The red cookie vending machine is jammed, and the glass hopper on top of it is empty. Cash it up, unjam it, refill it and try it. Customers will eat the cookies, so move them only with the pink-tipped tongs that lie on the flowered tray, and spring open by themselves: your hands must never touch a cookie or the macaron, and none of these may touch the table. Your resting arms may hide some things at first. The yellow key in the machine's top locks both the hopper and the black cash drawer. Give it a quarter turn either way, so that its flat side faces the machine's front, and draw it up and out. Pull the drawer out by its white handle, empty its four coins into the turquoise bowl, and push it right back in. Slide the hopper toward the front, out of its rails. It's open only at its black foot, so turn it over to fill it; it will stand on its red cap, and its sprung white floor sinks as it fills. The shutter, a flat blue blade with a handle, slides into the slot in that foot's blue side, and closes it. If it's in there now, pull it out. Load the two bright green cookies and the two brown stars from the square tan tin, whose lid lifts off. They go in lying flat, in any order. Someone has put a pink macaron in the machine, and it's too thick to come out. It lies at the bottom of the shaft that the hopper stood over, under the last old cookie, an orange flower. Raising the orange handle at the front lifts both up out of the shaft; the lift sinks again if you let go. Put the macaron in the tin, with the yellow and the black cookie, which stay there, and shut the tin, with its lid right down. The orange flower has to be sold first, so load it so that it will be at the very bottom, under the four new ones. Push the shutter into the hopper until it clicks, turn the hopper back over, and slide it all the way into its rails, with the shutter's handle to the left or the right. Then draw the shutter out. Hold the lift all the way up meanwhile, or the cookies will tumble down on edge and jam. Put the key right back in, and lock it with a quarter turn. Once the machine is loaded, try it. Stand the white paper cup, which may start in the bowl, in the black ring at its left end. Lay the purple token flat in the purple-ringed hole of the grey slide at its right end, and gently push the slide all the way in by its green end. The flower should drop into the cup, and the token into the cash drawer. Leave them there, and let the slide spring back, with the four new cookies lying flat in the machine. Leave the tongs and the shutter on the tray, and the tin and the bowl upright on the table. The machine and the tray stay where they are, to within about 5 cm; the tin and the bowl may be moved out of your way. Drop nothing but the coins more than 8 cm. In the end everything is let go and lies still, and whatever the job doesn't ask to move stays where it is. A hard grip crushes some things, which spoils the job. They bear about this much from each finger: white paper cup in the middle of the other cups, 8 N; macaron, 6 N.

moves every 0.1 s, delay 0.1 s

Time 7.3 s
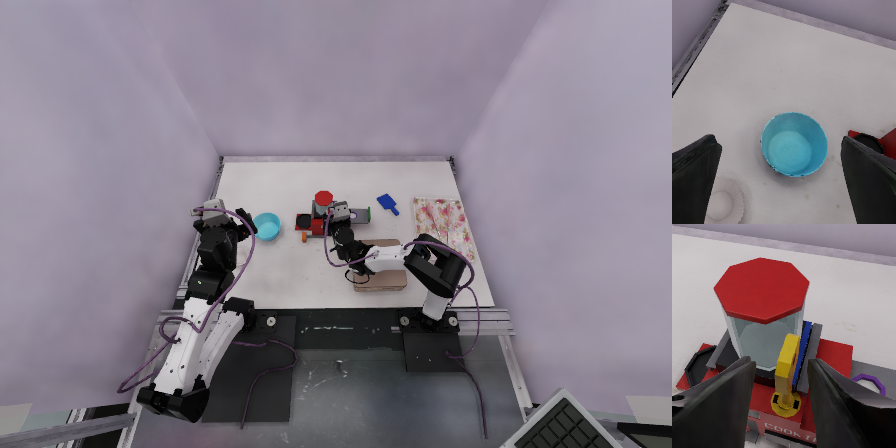C559 R497698383475504597597502525036 L423666360478514596595483524086

R501504504500500498486
R502504504500500498486
R502505504500500498489
R502504504
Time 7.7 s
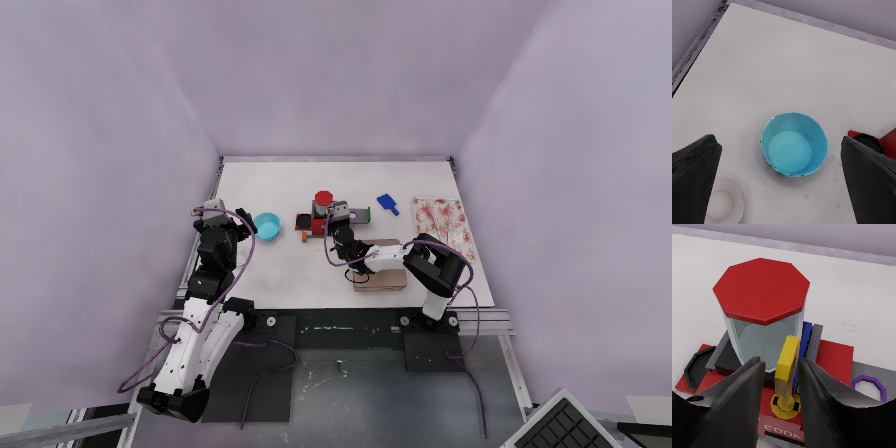C559 R497698383475504597597502525022 L423666360478514596595483524086

R501504503
R500501501
R500499500500500499489
R500499500500500500489
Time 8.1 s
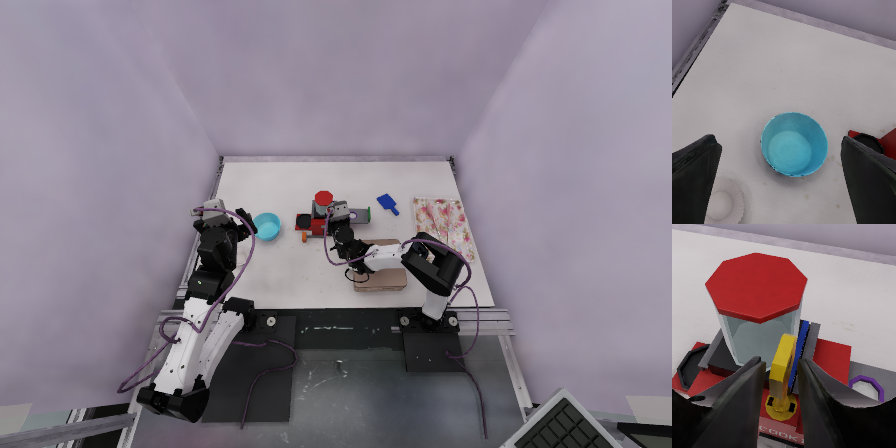C559 R498699384475505597597500525019 L423666360478514596595483525086

R500499500500500500492
hold
hold
hold
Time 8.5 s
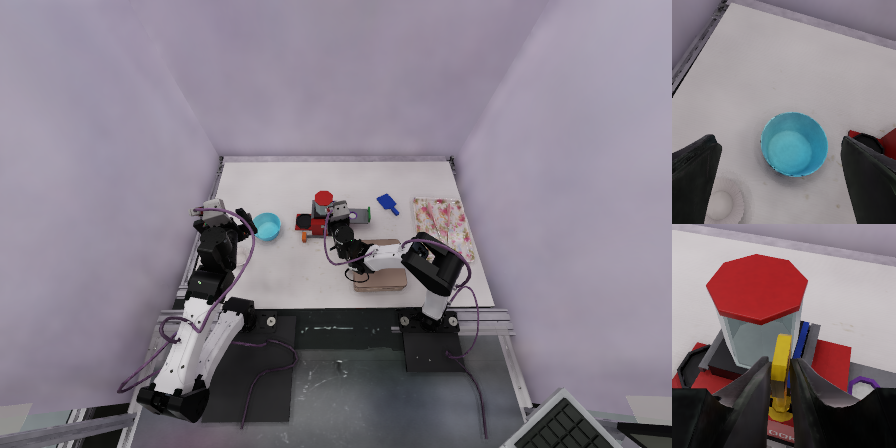C559 R498699384475505597597500525011 L423666360478514596595483525086

R500500499500500500489
R500500499500500500489
R500500499500500500493
R500500499500500500493
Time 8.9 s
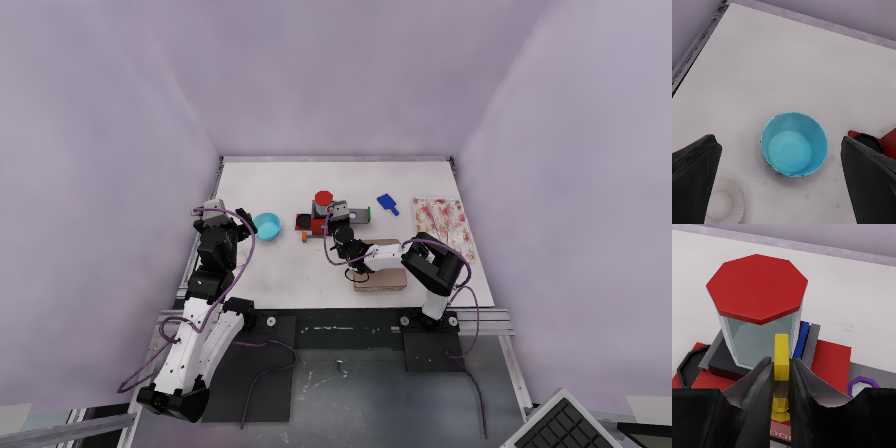C559 R498699384475505597597500525008 L423666360478514596595483525086

R500500499500500500493
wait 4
R498498499500496500493
R496496498500491501493
R496497498500484501493
R496499497500477501493
R496499497500472501493
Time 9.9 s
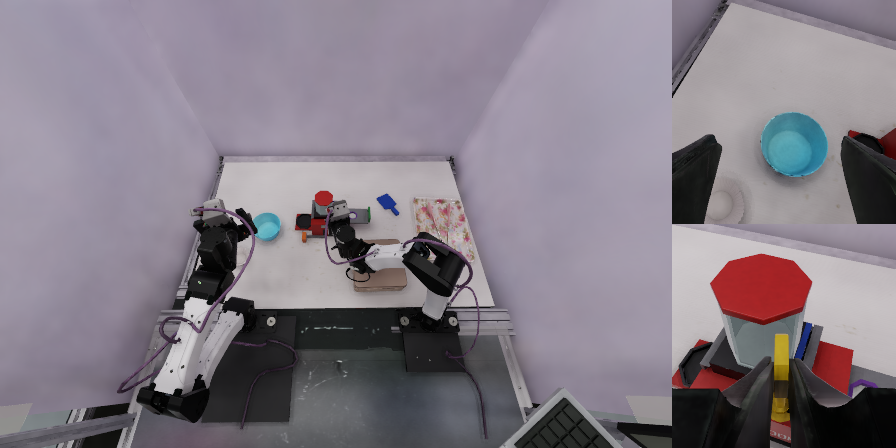C559 R497699384467505594594499534008 L423666360478514596595483525086

R496500496500470501493
R496500496500469501493
R497500496500469500493
R496500495501468500493
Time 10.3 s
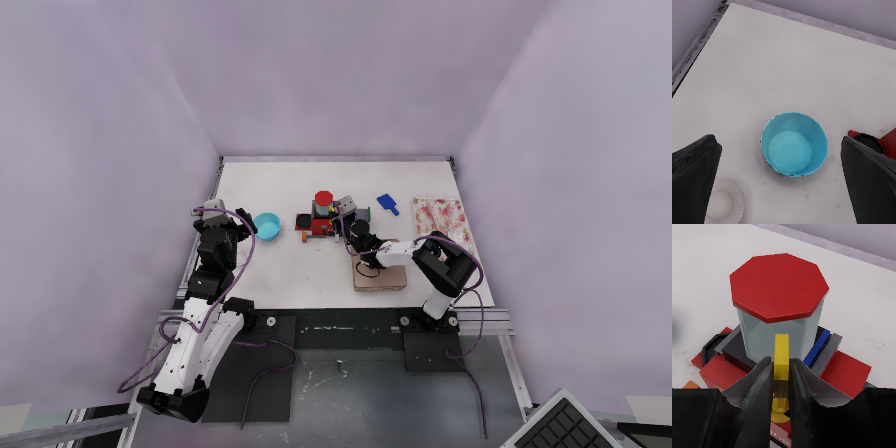C559 R497699384442506582582502558008 L423666360478514596595483525086

R496500494501468500493
R496500494501468500493
R496500493501468500493
R495501493502468499493
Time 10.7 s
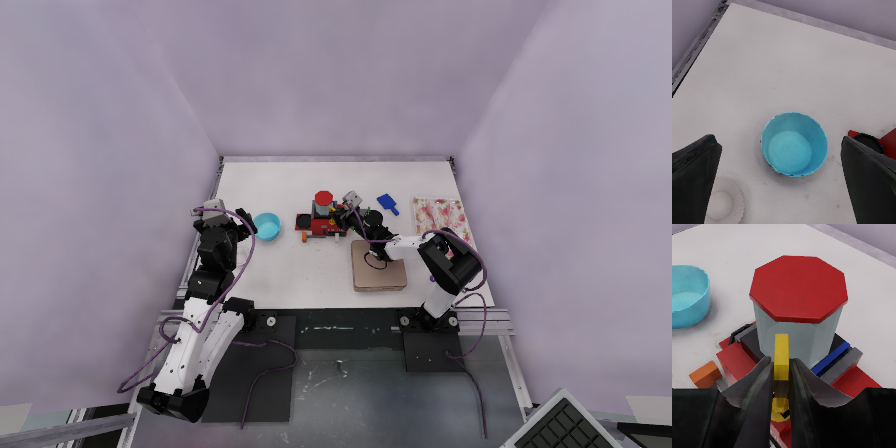C559 R496699384422506562562504578008 L423666360478514596595483525086

R495501493502467499493
R495501493502467499493
R495501493501467499493
R496501491501467499493
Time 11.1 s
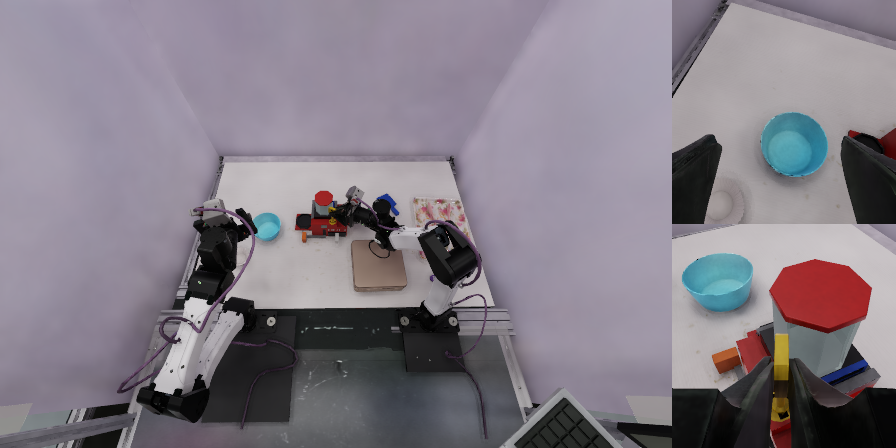C559 R496699384407505536536504593008 L423666360478514596595483525086

R496502489501468499493
R497502489501472500493
R498501490501475500493
R498501492501482500493
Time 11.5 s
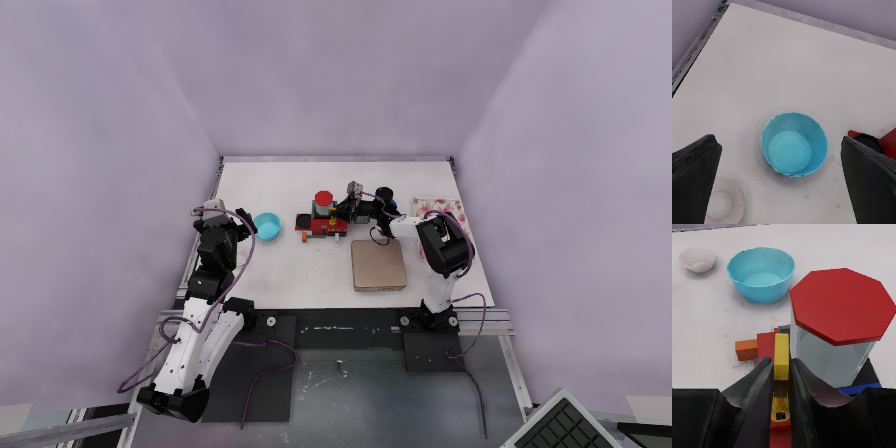C559 R495699383401505511511503599008 L423666360478514596595483525086

R498501494501487500493
R499502496500493500493
R499502498500496499493
R499503498
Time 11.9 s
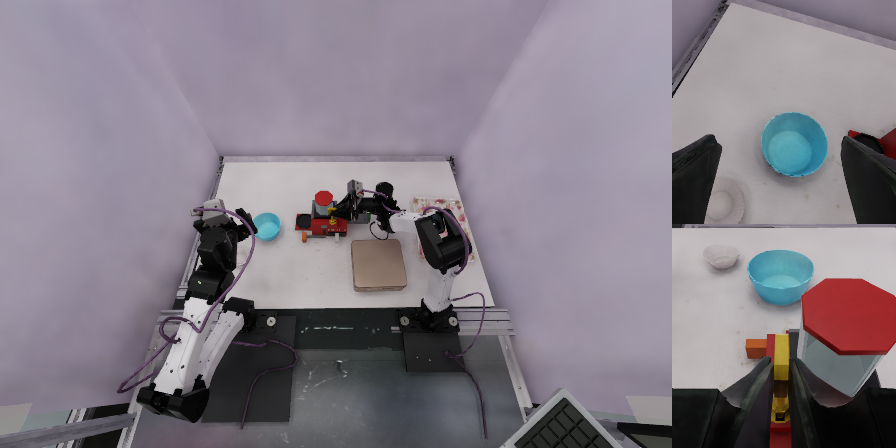C559 R495698383400504503503502600008 L423666360478514596595483525086

R499503499
R500497498
R500491498
R500479497497499499493
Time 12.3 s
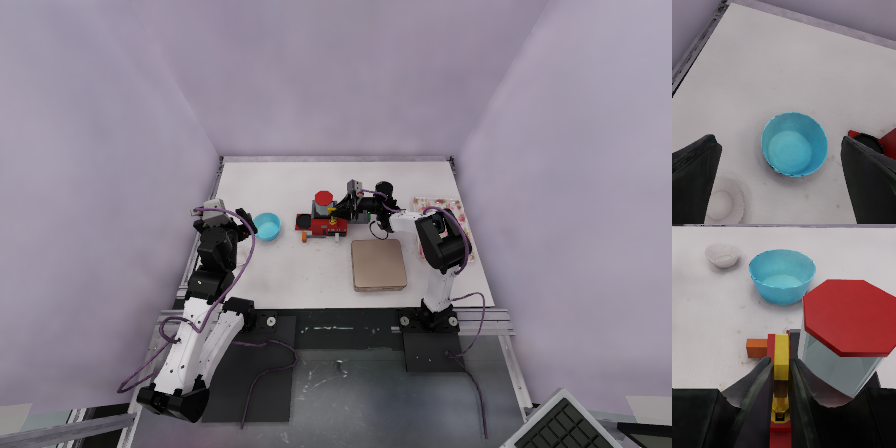C559 R495698383400505502502502600008 L423666360478514596595483525086

R501468497497499499493
R501457496
R501448495
R501448495
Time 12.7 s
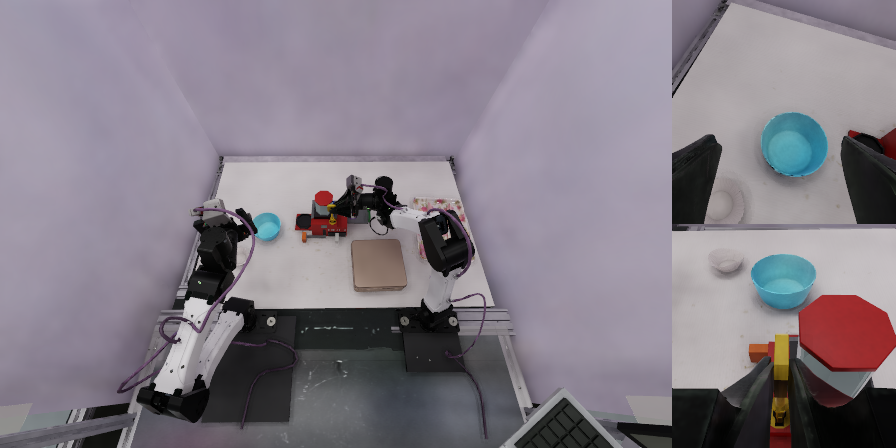C559 R494690383400505501501503600008 L423666360478514596595483525086

R501452496
R501460496
R501466496499500500493
R502475495
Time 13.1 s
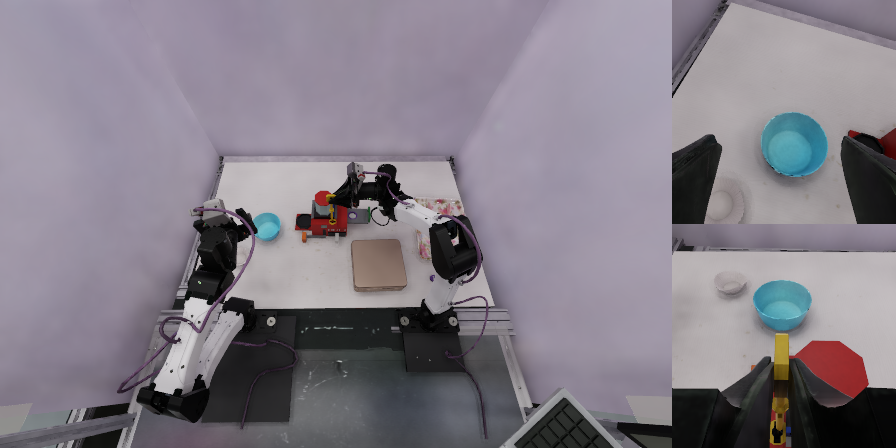C559 R494677384400504501501502600008 L423666360478514596595483525086

R502482496
R502487496
R502490495
R502491495
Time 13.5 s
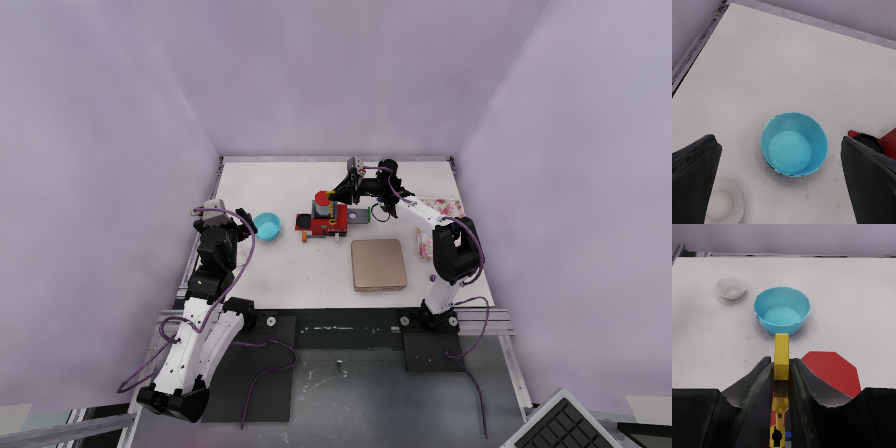C559 R494675384400505501501503600008 L423666360478514596595483525086

R502491495
R502491495
R501490495
R501490495
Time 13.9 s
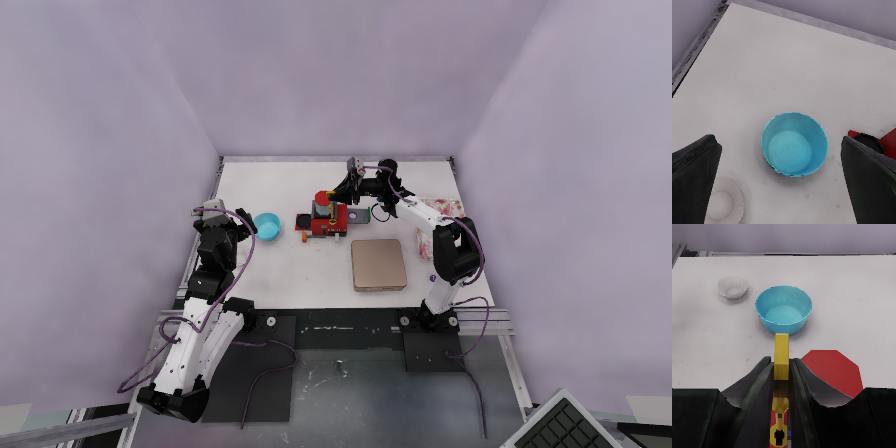C559 R494675383400505501501504600008 L423666360478514596595483525086

R501492497
R501496499
hold
R499504500
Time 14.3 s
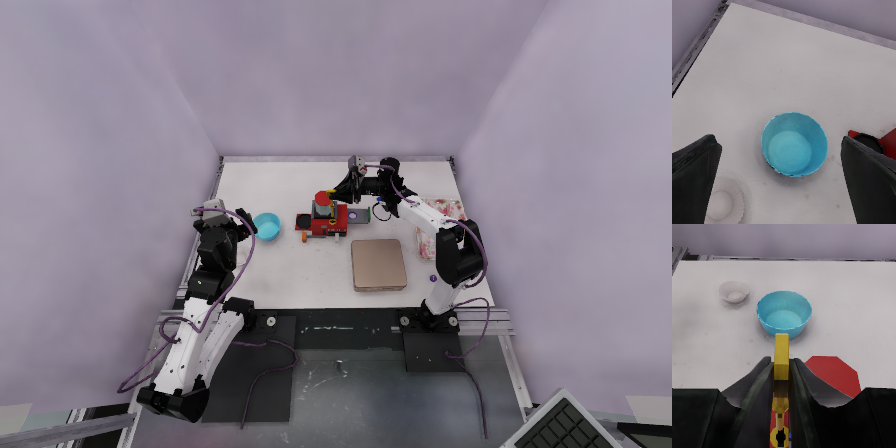C559 R494672382400505501501502600008 L423666360478514596595483525086

R499503500
R500503500
R500503501
R500503501
R500503500
R500503500
R500503500
R500503500
R504502500498502498493 L499505499497498497500
R509502499496504495493 L498510498495496495500
R516502498493508492493 L496518496490492491500
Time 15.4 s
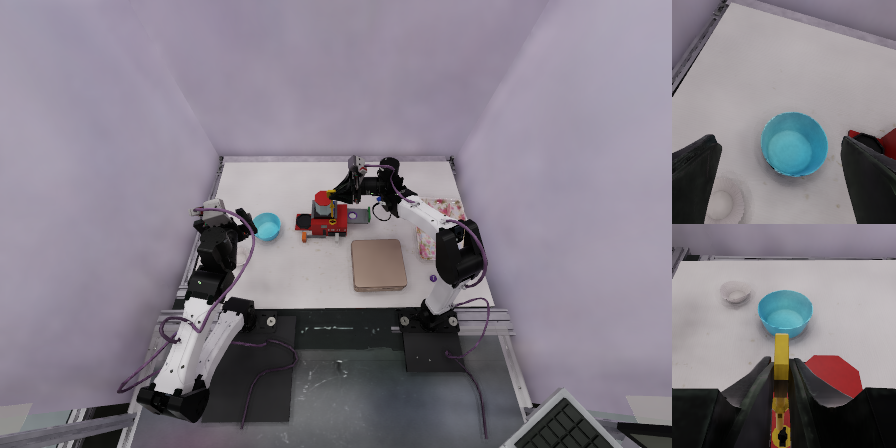C559 R495673382400506501501505600008 L423667359478516596595482525086

R523498499492511490493 L494524495485489487500
R528492501492514488493 L494526494483486484500
R530491502492514487493 L494524493482485482500
R532497503491515485493 L494523492483484482500
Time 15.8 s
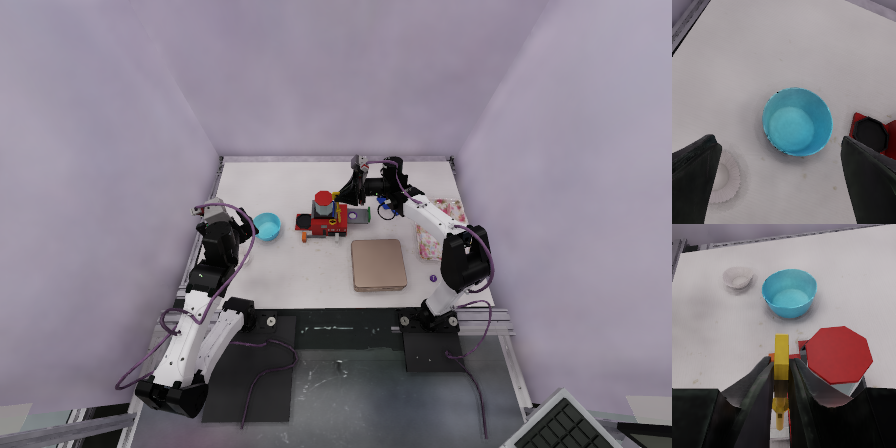C559 R501672381402515509511514598008 L422675360472533590590477536086

R534505502489516484493 L493524491482484482500
R538512501487517482493 L493524491482483482500
R540514500486518482493 L494524491482484482500
R541515499487518481493 L496524491482484481500
